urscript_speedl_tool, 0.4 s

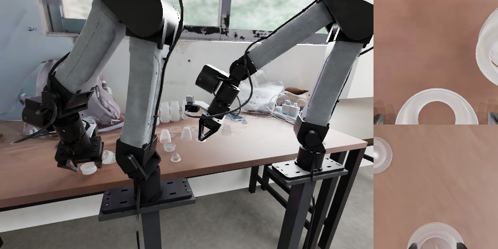R 53 252 579, -42 90 12, 31 1 95, 22. L -293 301 474, -11 90 41, 97 1 25, 60. Camera 324, 0 34 94, 100 0 0

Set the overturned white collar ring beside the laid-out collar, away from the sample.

speedl(in_tool([-0.044, -0.007, 0.089, 0.01, -0.02, -0.01]), a=5) # right
rq_move(215) # right
speedl(in_tool([0.000, 0.000, 0.000, 0.00, 0.00, 0.00]), a=5) # left
rq_move(98) # left
